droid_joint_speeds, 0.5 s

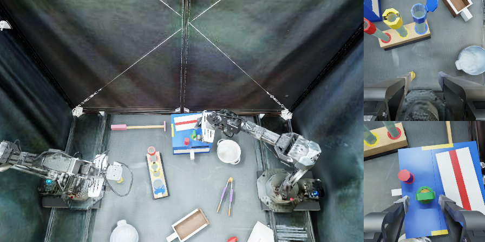R joints -38 8 9 17 54 137, 238 -69 160, 1 39 -92, 100 -3 0, 48. L joints -10 -44 34 4 79 -9, -17 273 266, 0 -38 -93, -100 3 -1, 43. Camera -223 13 1228, 44 -1 -90, 1 -100 2

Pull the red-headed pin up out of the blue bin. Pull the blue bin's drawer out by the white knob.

[0.20, 0.21, -0.59, -0.39, 0.66, -0.15, 0.41, -0.27, 1.16, -0.98, 0.13, 0.28, 0.49, 0.31]
